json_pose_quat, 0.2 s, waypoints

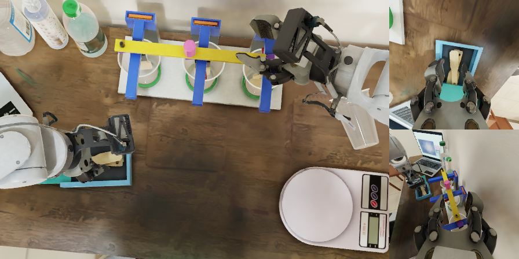R 501 -48 262, 26 92 -28, 96 -27 0, 51. L 306 196 43, 13 -32 -94, -94 -33 -2, 37. Camera 227 -1 1007, 16 2 -99, 14 -99 0
{"right": {"position": [0.501, -0.048, 0.262], "rotation": [0.360, -0.638, -0.483, -0.479], "gripper": 0.051}, "left": {"position": [0.306, 0.196, 0.043], "rotation": [0.095, 0.803, -0.570, 0.149], "gripper": 0.037}}

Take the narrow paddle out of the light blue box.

{"right": {"position": [0.501, -0.048, 0.261], "rotation": [0.359, -0.637, -0.487, -0.477], "gripper": 0.050}, "left": {"position": [0.305, 0.195, 0.029], "rotation": [0.094, 0.804, -0.568, 0.146], "gripper": 0.029}}
